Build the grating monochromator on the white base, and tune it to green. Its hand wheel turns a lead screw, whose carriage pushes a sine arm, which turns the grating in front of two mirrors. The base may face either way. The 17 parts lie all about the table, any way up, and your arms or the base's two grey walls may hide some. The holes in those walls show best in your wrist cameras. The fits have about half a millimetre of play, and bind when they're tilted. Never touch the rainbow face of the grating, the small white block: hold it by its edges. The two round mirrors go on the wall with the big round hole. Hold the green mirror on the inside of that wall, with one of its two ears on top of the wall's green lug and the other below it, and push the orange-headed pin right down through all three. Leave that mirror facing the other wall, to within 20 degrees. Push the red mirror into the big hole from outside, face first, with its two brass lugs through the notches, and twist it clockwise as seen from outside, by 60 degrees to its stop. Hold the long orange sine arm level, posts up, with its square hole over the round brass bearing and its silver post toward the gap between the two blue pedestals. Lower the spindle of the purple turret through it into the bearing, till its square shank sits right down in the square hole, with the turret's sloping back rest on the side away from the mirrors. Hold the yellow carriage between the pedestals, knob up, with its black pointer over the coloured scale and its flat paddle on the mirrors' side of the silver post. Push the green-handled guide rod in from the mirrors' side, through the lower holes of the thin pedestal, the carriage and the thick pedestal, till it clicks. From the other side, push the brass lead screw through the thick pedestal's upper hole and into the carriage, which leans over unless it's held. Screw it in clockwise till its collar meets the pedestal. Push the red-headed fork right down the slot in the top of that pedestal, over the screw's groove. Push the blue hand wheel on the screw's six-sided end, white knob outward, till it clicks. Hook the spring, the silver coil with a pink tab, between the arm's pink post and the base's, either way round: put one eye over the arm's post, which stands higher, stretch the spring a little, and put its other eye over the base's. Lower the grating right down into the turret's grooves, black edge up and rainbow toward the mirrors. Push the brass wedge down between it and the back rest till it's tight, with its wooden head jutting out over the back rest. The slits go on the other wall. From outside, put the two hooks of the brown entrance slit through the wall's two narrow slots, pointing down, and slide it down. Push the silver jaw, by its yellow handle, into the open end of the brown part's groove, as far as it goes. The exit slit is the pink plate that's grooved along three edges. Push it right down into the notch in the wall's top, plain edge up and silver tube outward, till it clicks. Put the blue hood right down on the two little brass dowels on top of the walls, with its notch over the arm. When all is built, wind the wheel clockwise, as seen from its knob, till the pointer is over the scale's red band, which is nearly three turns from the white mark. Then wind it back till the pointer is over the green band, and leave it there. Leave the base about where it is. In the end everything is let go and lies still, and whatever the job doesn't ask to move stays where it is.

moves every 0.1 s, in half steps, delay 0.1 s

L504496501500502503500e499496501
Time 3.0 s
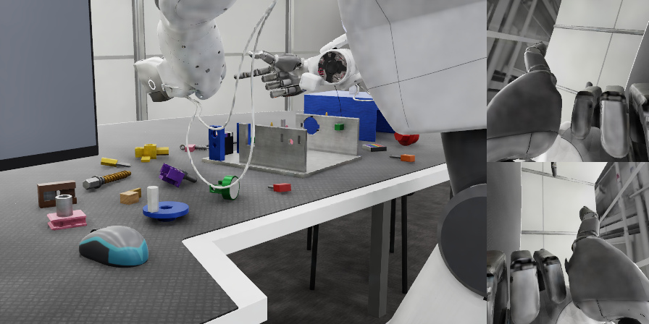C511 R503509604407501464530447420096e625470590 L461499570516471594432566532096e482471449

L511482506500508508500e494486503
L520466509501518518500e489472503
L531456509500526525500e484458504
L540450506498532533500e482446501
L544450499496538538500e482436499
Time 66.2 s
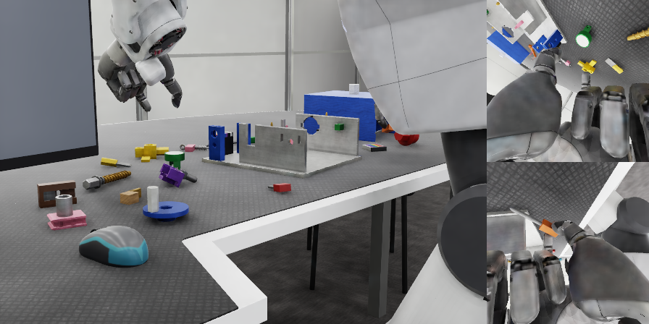C511 R579538557480595475597523511010e639430591 L463524521530588538409514539051e479428431

R491492506493508504493 L504524516503494506500
R491492506493506504493 L503524514503494506500
R493492504492506503493 L503524514503494506500
R493492504492508503493e535520490 L504524516503494506500
R493490504493508504493e544526487 L504524516504494507500
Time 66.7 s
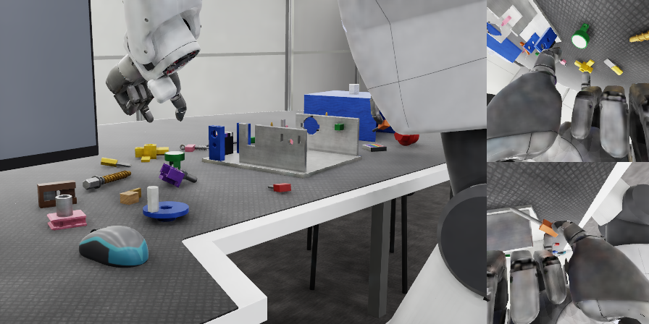C511 R577536559476592470597526503010e645433590 L464531525523588542406508534051e477432438

R491490506490508504493 L504524516504494507500
R491492506490506504493 L506526514503494506500
R493494504493504504493 L504522513503496506500
R490490504490508504493e523518492 L503524511501496504500
R487486507487512504493e527520490 L503526508503496503500
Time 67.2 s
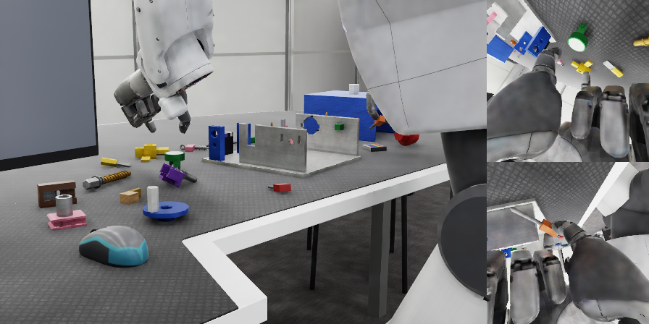C511 R575533560471589464595529494010e650437588 L464537529516587546404502530051e476436444

R487486510486512506493 L503528508e499530507
R489488508487510507493 L503526508500498503500
R486486508484512507493 L501516501
R483484511482516507493 L501504501
R483484511482516507493e517518492
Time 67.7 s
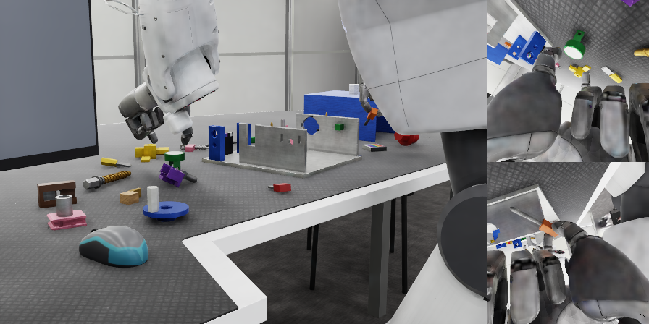C511 R571529564461581457592532478010e654441587 L465542530513587547404499528051e476441447

R483482511483516508493e517520492 Le499512484
R483482511482516507493 Le499514482
R483482511482514507493
R483484511483514508493
R483484511483516508493e510516496
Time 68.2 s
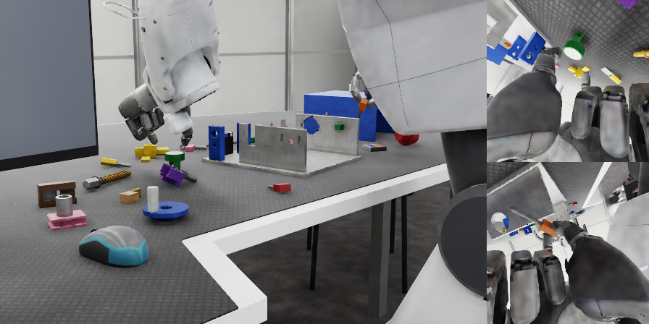C511 R566524568449570450585533459010e656444586 L465543530513587547404500527051e476443445

R484482510483516506493e513516493
R486484511482516507493
R483482511483514508493
R482484510482514507493 Le500510486
R482482510482516507493e507516496 Le500510486
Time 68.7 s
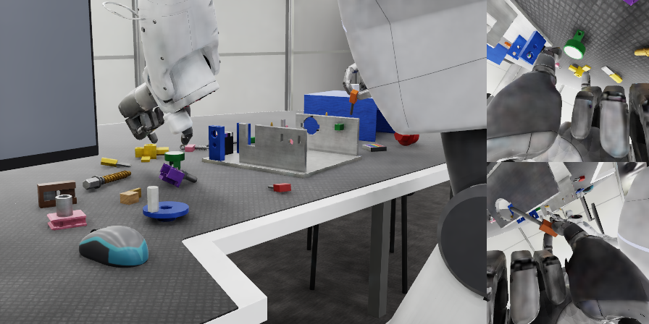C511 R561519572437558448576530442010e657447586 L465542531513587547404499528051e476443445

R483482511483514508493e513520493
R484484513482516507493
R484484510482516507493
R483482511483516508493
R486484511482514507493
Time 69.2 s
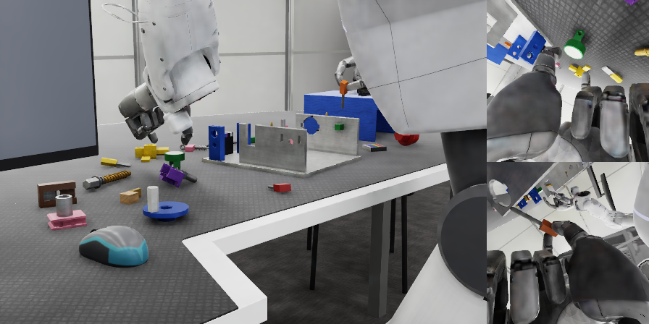C511 R556514576426544450564524427010e658451585 L465542531513587547404499528051e476444443

R484484510483514506493
R486486508484514507493
R486486508486512506493
R490490507487510504493
R490490507490510504493 Le500508489
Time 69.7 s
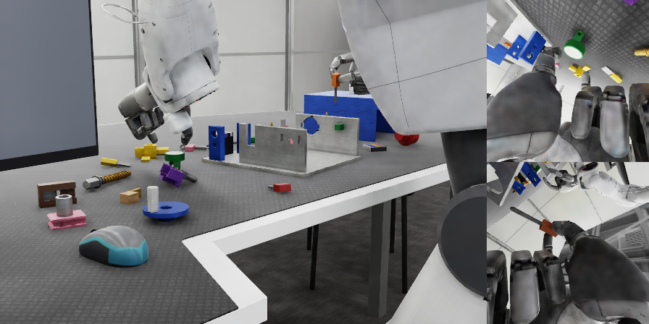C511 R553510579418533454553515416010e659455584 L465542531513587547404499528051e476444443

R490490504491508506493 Le500508489
R490490504491508506493
R491492506490508504493
R493492504492506503493
R493492501494504503493
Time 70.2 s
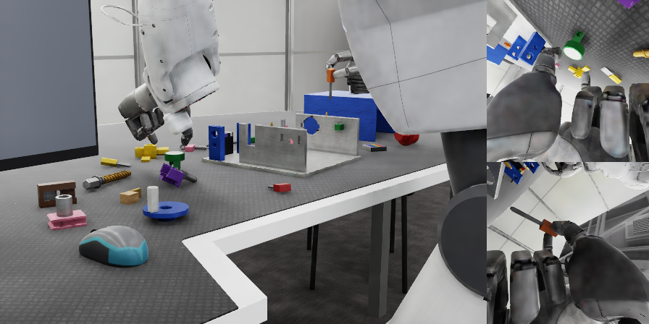C511 R550508581413526458545510411010e659457583 L465543530513587547404499528051e476445442

R494494503494504503493
R494494503494504503493
R494494503496504501493
R494494503496504501493
R494496503494504503493
